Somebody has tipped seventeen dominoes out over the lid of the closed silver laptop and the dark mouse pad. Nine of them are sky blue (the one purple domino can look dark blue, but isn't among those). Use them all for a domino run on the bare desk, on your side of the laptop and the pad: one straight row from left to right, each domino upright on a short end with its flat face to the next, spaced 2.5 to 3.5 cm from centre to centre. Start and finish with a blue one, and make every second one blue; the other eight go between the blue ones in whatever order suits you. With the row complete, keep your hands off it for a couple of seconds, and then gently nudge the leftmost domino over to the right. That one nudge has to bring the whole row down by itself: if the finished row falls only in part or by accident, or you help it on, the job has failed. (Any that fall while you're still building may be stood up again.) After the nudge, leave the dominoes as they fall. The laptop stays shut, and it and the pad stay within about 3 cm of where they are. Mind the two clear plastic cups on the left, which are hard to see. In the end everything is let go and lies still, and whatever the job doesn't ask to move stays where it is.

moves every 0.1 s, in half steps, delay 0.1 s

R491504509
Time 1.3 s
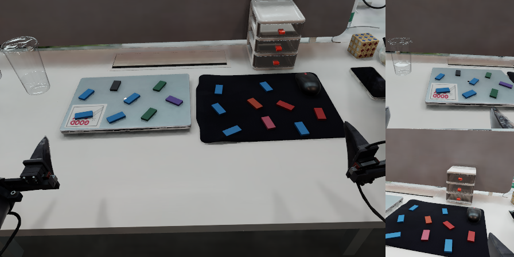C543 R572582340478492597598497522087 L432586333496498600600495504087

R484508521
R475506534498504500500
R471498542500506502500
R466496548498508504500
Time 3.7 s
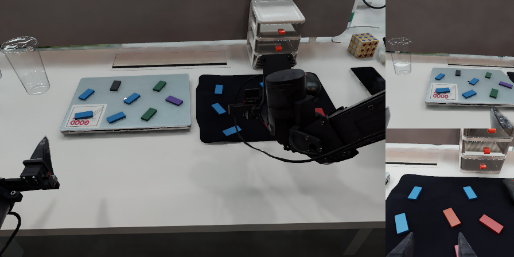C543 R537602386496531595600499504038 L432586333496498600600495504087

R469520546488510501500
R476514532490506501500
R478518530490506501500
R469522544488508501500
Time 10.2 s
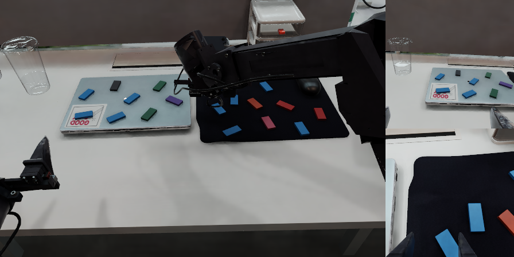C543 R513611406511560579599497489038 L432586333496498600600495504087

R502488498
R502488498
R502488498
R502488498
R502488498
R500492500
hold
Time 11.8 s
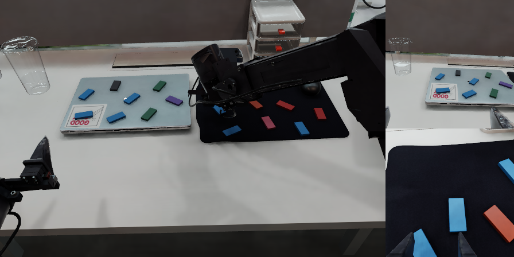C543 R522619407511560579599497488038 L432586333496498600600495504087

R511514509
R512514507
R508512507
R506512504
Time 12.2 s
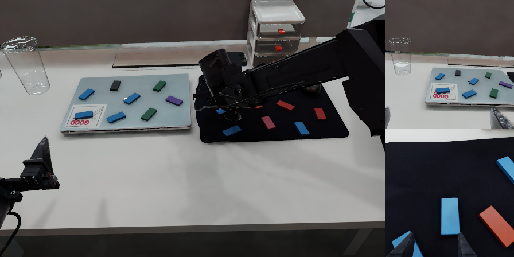C543 R524621408511559580599498488038 L432586333496498600600495504087

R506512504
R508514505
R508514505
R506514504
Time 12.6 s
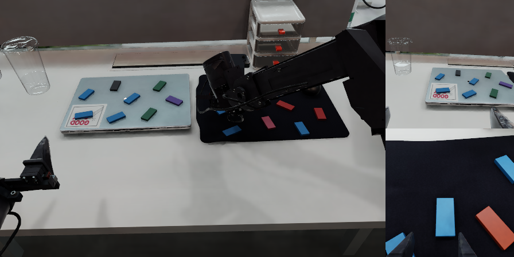C543 R526623408511559580599498488038 L432586333496498600600495504087

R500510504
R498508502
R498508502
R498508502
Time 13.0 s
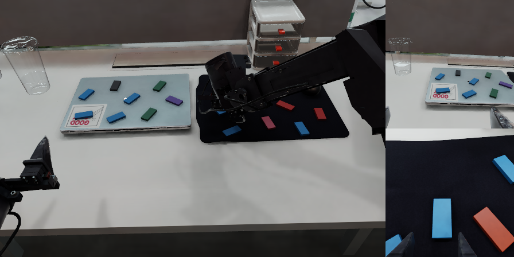C543 R526623409510559580599498489037 L432586333496498600600495504087

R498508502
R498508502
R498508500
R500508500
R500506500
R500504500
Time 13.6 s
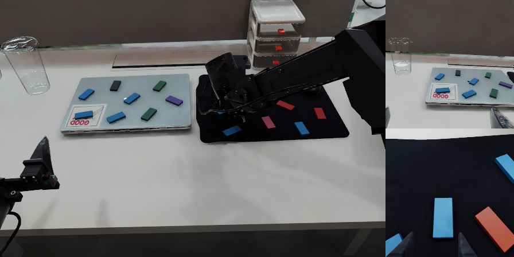C543 R526624409510559580599498489038 L432586333496498600600495504087

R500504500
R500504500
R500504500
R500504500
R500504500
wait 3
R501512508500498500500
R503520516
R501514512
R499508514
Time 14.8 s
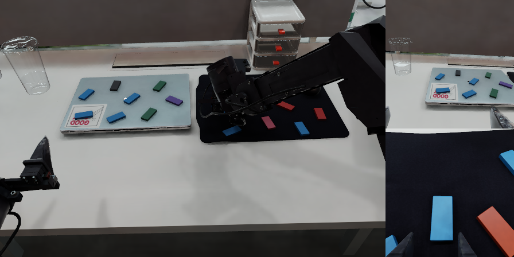C543 R527628410509560580600498490037 L432586333496498600600495504087

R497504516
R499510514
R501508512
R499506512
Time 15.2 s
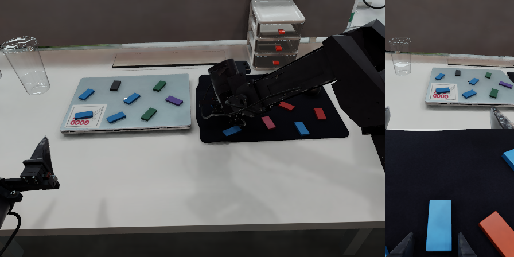C543 R527630413509559580600498490037 L432586333496498600600495504087

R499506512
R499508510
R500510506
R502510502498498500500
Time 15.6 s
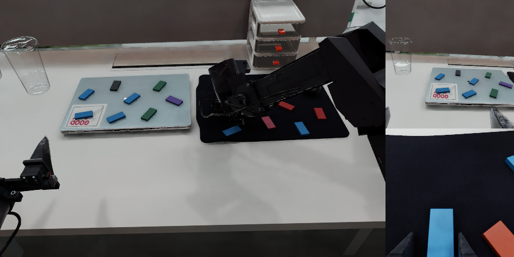C543 R527630415508558581600499490037 L432586333496498600600495504087

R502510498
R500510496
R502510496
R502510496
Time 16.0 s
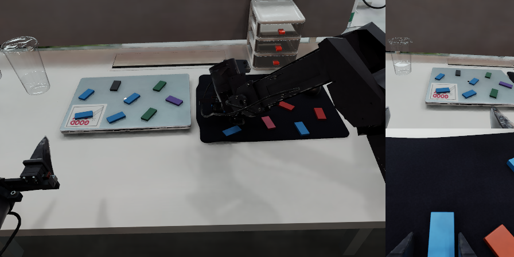C543 R527630415508558581600500491037 L432586333496498600600495504087

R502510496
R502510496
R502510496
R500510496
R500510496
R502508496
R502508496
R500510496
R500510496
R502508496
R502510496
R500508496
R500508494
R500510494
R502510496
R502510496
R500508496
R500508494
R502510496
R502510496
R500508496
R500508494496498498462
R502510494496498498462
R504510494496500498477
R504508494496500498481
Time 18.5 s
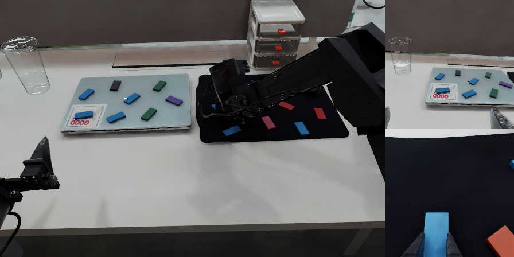C543 R526630415507558581600500492020 L432586333496498600600495504087

R504510494496500498481
R504510494496500498481
R503500490
R503490488494502500490
R502478478490508505490
R498464472485512511490
R491454465483518519490
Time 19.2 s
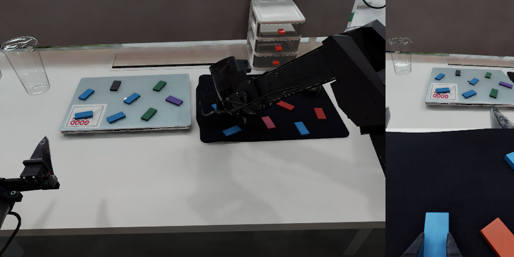C543 R527628411509565575599501487020 L432586333496498600600495504087

R485446463482522527490
R483448457480526529490
R484454451478526528490
R482458445478528528490
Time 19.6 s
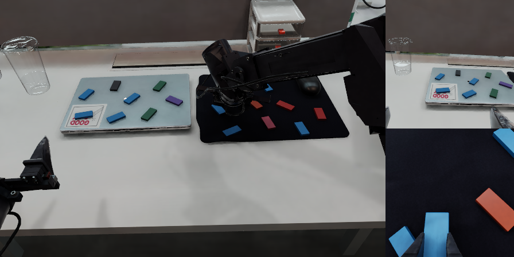C543 R524621403508576564595513472020 L432586333496498600600495504087

R482462445478528528490
R480464442478528530490
R480466442478528530490
R480468442478528528490
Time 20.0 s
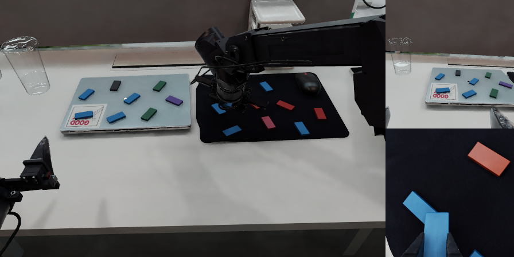C543 R521618394505585552587522456020 L432586333496498600600495504087

R478470442478526528490
R478472440478526528490
R476472440478528528490
R476474442478528528490
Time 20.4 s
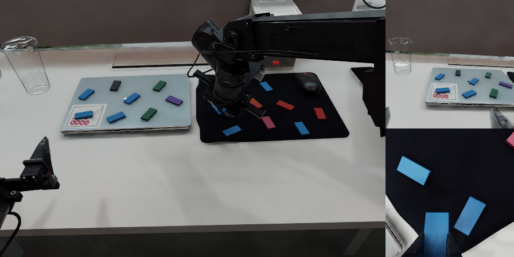C543 R517615382496593536573527437020 L432586333496498600600495504087

R474476442478528528490
R474480440478526528490
R477484438478526526490
R474486440478526526490
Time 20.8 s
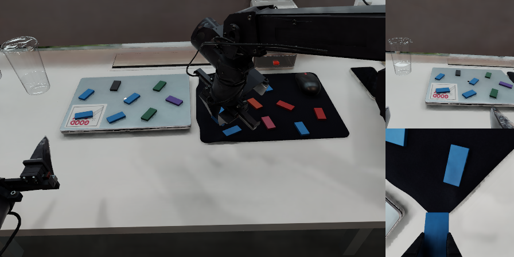C543 R512613371485596523557527422020 L432586333496498600600495504087

R472486442478528526490
R472490444476528528490
R470490446478526528490
R468492447478526528490
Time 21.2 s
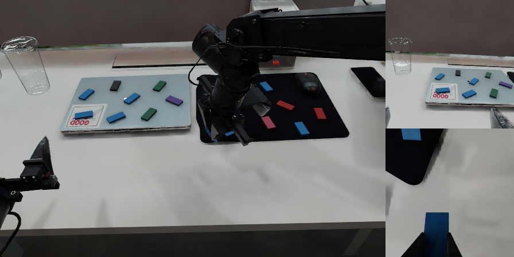C543 R508614360473596510539521410020 L432586333496498600600495504087

R466494447478526528490
R464498449478528530490
R464500451478528530490
R463502457480526529490
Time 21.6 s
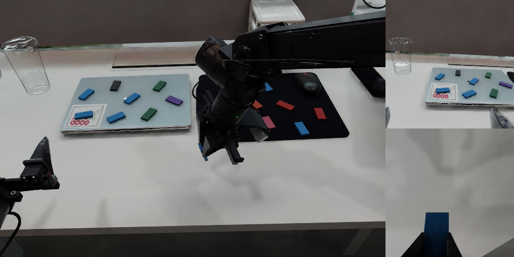C543 R504616351461592503523513404020 L432586333496498600600495504087

R464504465482524527490
R473498480491516517490
R475496486493512516490
R477500486493512516490
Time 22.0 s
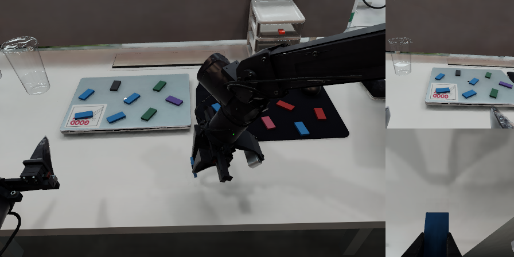C543 R499619345450587499510505401020 L432586333496498600600495504087

R481500487491510513490
R481498493493508512490
R482498497495506510490
R484502495495506508490
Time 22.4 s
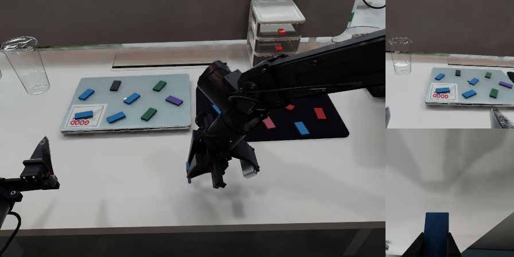C543 R497621344445584498505501400020 L432586333496498600600495504087

R486502493498504506490
R486502495498504506490
R486504497496504506490
R488502497498504506490
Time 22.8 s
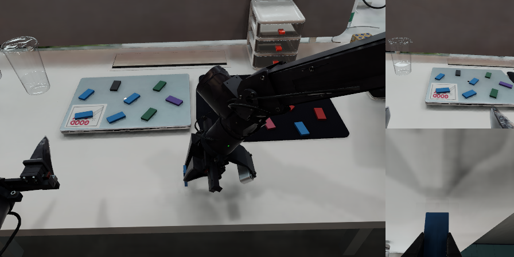C543 R495622343444583498503499400020 L432586333496498600600495504087

R492500497
R492496499
R492494499
R492494497
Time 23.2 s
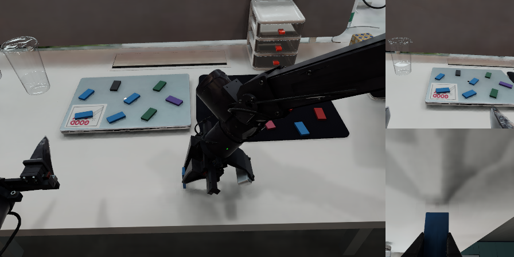C543 R495623343443582498502499400020 L432586333496498600600495504087

R494496498
R494496498
R496494498
R496494498
R496494498
R494494500
R494494500
R494492500
R494492500
R494492500
R494492500
R494492500
R494492500
R496494500
R496494500
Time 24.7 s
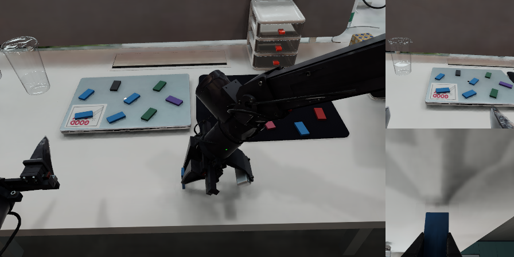C543 R495623343443582498502499400020 L432586333496498600600495504087

R498496500
R498496500
R498496500
hold
R498496500
R498496502
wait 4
R498506500
R494512498
R494514498
R496518496
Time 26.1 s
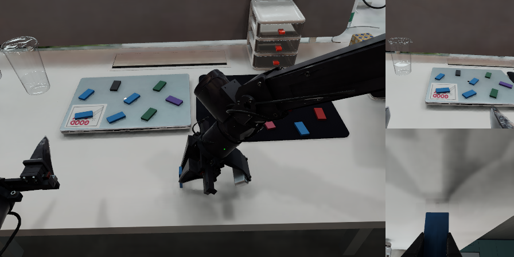C543 R493623343442581498502500400020 L432586333496498600600495504087

R498520496
R498520496
R500518498
R500516498
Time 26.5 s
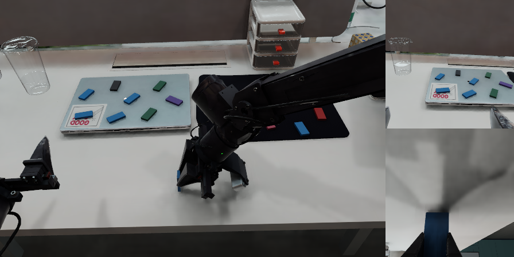C543 R492625342441581498502499400020 L432586333496498600600495504087

R500512498
R502512496
R504512496
R506514498
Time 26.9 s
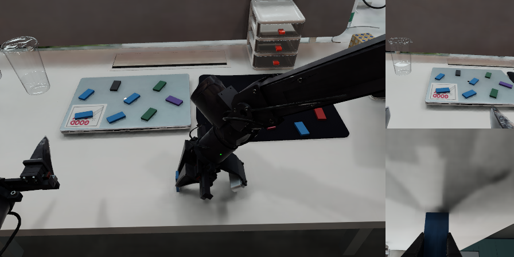C543 R491625342440580498502500400020 L432586333496498600600495504087

R506514498
R506512498
R506512498
R506512498
R506512496
R506512496
R506512498
R506512498
R506512498
R506512498
R506512498
R506512496
R506510496
R506510498496502496518
R506510498496502496518
R506510496498500498514
R500494500
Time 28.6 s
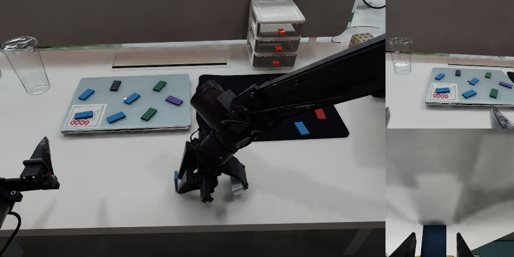C543 R493628341443582497502497400036 L432586333496498600600495504087

R496490504
R494486506
R494486506
R500478506 L505502508
R504470506504498502500 L509504519
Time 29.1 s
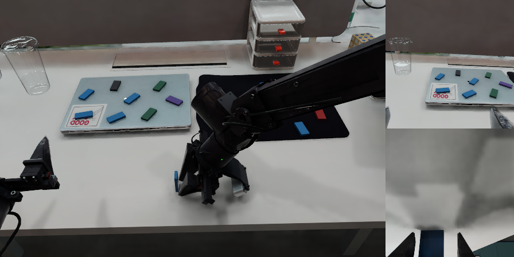C543 R494628342444582497502497400036 L433587335497500600600494503087

R514460507510492499500 L512502531500500502500
R519454509514486497500 L513500537500502502500
R527454518523478492500 L517498543500504504500
R531456520529474488500 L519496548500506504500
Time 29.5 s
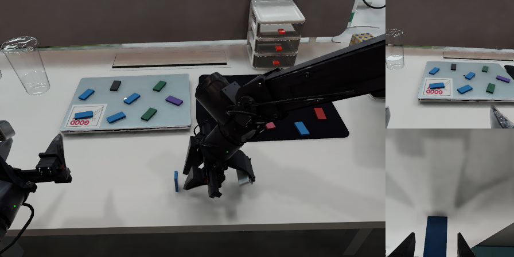C543 R497623343447585499509504400036 L436591341500506600600495501087

R536458525533470486500 L520492552498506506490
R538460529533468484500 L522490552500506506490
R540464533533468484500 L524494552498506504484
R540466535531468484500 L524498552496508504489
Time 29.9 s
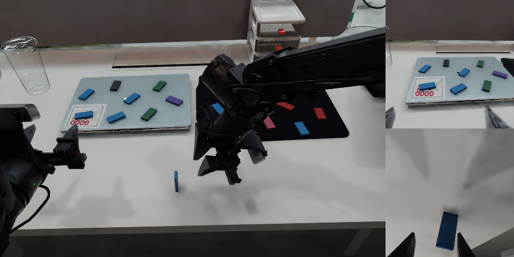C543 R505617348456590506531521407036 L441593352505513599600497495071

R539468537531468484500 L522500554496508504484
R539470539533468486500 L524504554494508506489
R537474541533468486500 L526506552492508505484
R537476545533468484500 L526506552492510503488
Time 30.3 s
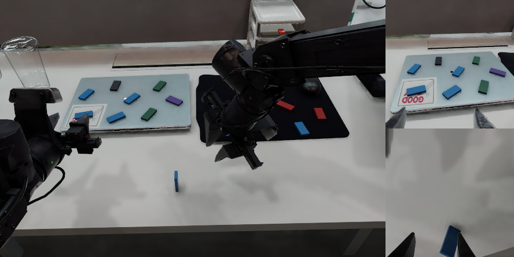C543 R512615354463592513548531418036 L445594361509518598600499491054

R535476545535468485500 L526512552490510503483
R535476547535468485500 L528514550490510505489
R534478549535468485500 L528514550490510505494
R534482549535468485500 L526516550490508505500
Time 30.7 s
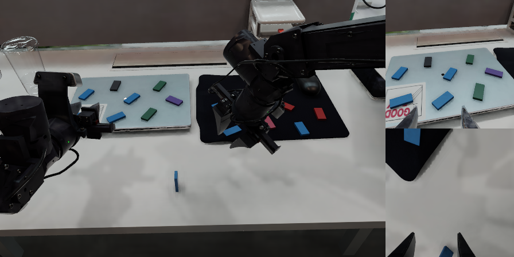C543 R520614363470592525568539438036 L450597372514525596599501485038

R532484551535468487500 L526518550488508505500
R532484553535468487500 L524518550488510505500
R530484552535468485500 L524518550488510503500
R530484552537468485500 L526520548488510503500
